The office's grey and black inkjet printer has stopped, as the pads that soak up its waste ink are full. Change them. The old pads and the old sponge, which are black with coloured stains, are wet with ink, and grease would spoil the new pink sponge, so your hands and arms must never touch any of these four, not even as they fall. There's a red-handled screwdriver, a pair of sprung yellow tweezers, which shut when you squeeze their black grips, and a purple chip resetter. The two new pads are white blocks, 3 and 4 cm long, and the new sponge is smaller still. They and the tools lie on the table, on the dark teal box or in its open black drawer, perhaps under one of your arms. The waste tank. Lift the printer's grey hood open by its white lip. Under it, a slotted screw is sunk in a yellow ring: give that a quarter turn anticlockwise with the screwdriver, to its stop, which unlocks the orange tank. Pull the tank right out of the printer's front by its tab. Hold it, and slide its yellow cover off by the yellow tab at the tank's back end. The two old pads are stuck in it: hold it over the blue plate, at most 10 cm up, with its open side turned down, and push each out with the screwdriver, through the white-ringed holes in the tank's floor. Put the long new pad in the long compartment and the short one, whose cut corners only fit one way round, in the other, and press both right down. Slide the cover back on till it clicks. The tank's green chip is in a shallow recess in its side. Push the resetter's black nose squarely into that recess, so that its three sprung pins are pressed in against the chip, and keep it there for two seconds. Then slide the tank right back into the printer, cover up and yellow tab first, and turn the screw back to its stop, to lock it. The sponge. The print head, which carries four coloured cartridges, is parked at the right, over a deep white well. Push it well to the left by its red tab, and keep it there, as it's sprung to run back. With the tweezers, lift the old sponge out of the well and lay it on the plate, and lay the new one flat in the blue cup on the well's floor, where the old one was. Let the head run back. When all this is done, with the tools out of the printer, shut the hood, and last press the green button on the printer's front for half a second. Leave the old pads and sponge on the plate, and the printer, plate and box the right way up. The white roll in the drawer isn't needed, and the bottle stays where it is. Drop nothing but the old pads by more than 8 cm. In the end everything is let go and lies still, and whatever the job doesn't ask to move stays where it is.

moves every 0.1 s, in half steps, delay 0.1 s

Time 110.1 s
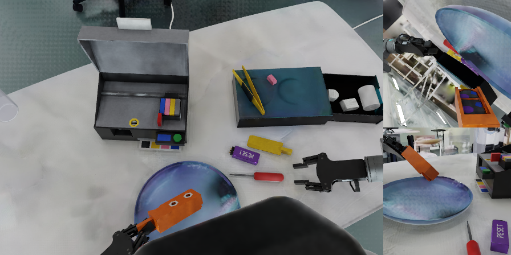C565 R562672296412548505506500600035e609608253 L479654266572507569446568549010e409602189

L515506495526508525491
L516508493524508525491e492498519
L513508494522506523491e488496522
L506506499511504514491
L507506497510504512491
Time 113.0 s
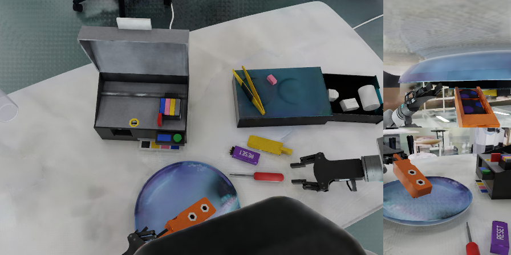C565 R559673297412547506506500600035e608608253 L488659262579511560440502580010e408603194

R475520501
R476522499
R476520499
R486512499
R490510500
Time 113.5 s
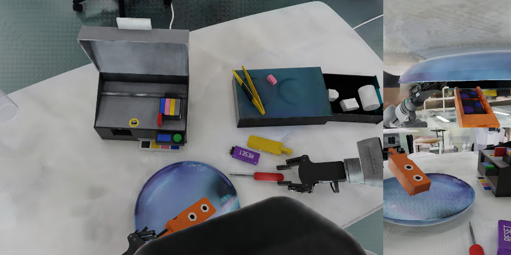C565 R553678297412547506506500600035e605612253 L488659262579511560440502580010e408603194

R490512500
R488512500
R488512498
R488512498
R488512498
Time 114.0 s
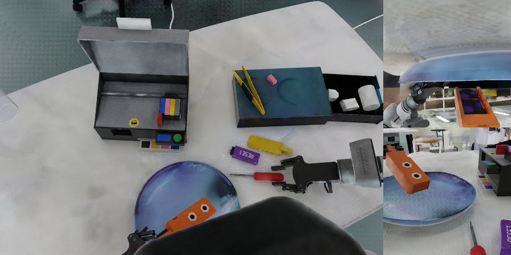C565 R550680297412547506506500600035e604613253 L488659262579511560440502580010e408603194

R492510498
R496506499
hold
hold
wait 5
R500500500500500500474
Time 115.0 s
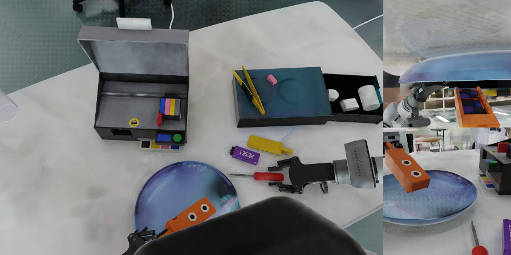C565 R549682297412547506506500600035e603613254 L488659262579511560440502580010e408603194

R500500500500500500474
R500500500500500500484
R500500500500500500490
R500500500500500500490
R500500500500500500490
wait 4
R500462500498500498490
R498424500
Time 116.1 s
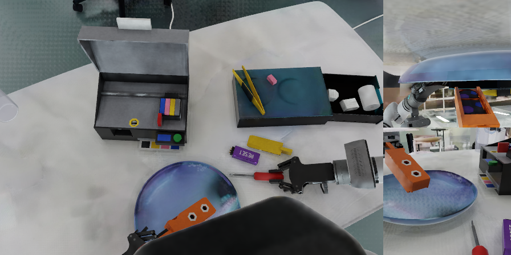C565 R549680297412547505506501600020e603613253 L488659262579511560440502580010e408603194

R492420500499494485490
R482432499491488474490
R472444499492486468490
R470454496492486466490
R467458493494486466490
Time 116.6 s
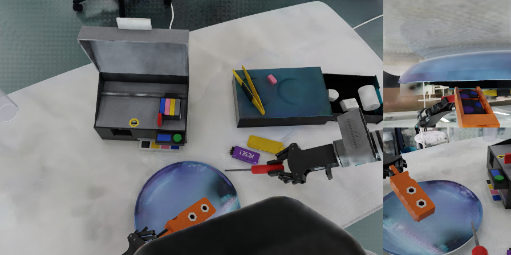C565 R543663297422563495502510600020e610607250 L488659262579511560440502580010e408603194

R465460493494486466490
R461462490494486466490
R460462488496486467490
R460462488496486467490
R460460488497486465490
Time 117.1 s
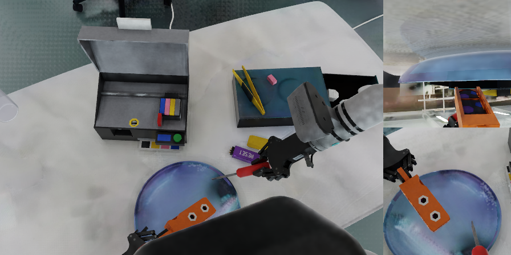C565 R532653294446582482498520598020e609600270 L488659262579511560440502580010e408603194

R458456488499486465490
R456456487499486465490
R454454483499488465490
R453452481501490465490
R456454475501490465490
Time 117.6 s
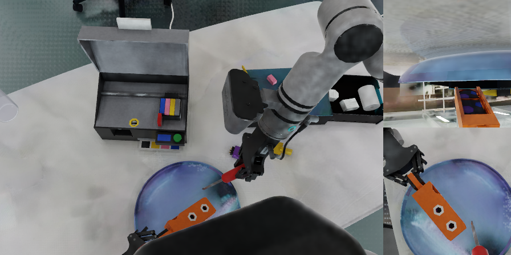C565 R522642289477594475499525597020e587587299 L488659262579511560440502580010e408603194

R458456474498490467490
R461460468498490467490
R464464464499490465490e378424509
R472478466497490473490e407434498
R476488475499494484490
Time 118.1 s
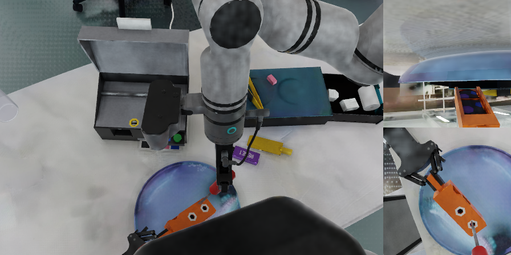C565 R512633282509596473501527596020e555572308 L488659262579511560440502580010e408603194

R487496481500496488490
R492504486499498494490
R495510493e494486499
R495512495e500484500
R494508497
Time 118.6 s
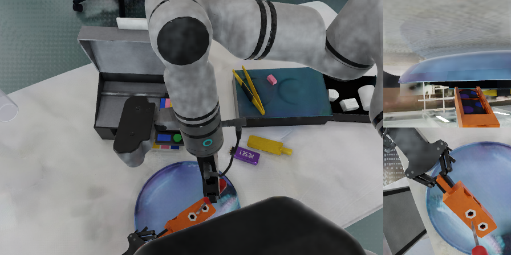C565 R509634278517595472502528596020e546567307 L488659262579511560440502580010e408603194

R494510497
R495512495
R498506498
R500502498
Re498490500
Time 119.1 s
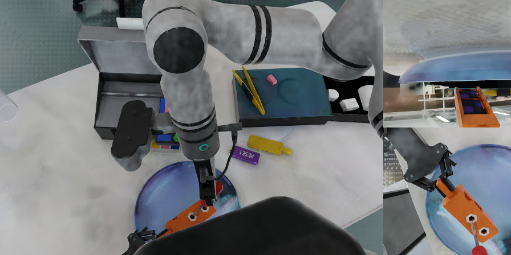C565 R508636277516595473502528596020e546567307 L488659262579511560440502580010e408603194

Re498490500
hold
hold
hold
R498502502501498496490
R494504501
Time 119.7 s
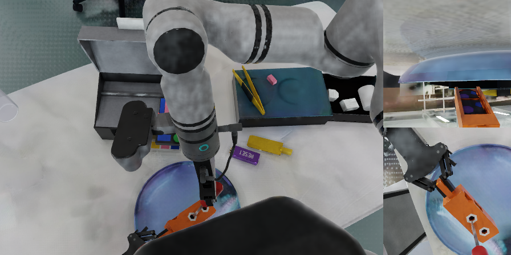C565 R508636277517595473502528596020e546566307 L488659262579511560440502580010e408603194

R493510497
R495514495
R495516495
R495516495
R495516495
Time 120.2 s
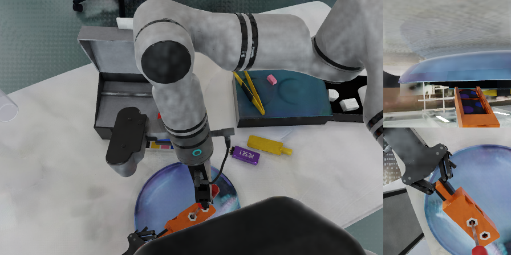C565 R507639276518595473501527596020e543567306 L488659262579511560440502580010e408603194

R495516495
R494516497
R494516497
R494516497
R495514495
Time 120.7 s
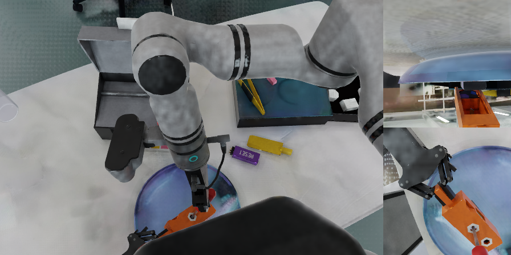C565 R506643276518595473501527596020e542569305 L488659262579511560440502580010e408603194

R498502500
R502490502
R507478507
R508470510
R512466511
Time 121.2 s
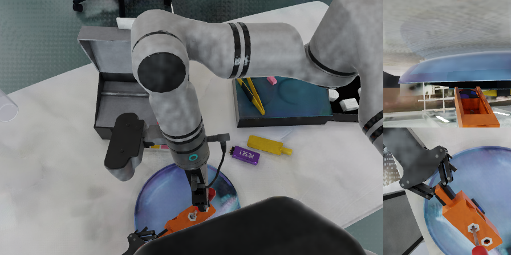C565 R506641276518594473502527596020e542569305 L488659262579511560440502580010e408603194

R512464511
R509478508
R504492503
hold
hold
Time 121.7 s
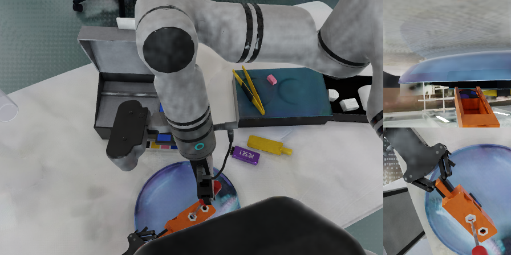C565 R508635278518595473501527596020e544565306 L488659262579511560440502580010e408603194

hold
R511506508
R521514516
R526520521
R525520519
R519516516
R516512513
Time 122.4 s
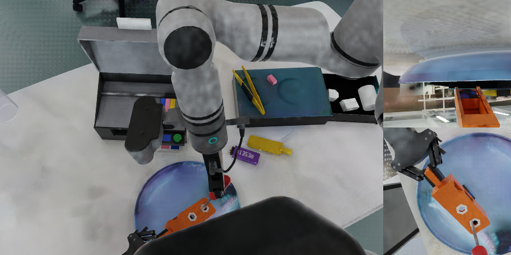C565 R513639281519594473501527596020e549568307 L488659262579511560440502580010e408603194

R506514503
R499516496
R493516493
R495516495
R495518495
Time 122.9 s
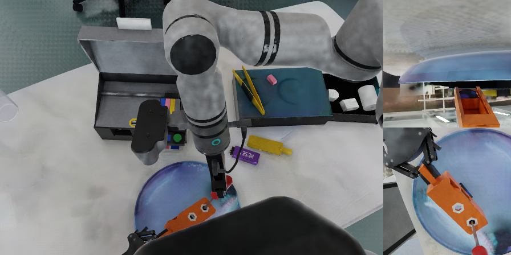C565 R514642282518595473501527596020e550569308 L488659262579511560440502580010e408603194

R495518495
R493518497
R493516497
R493516495
R495514495
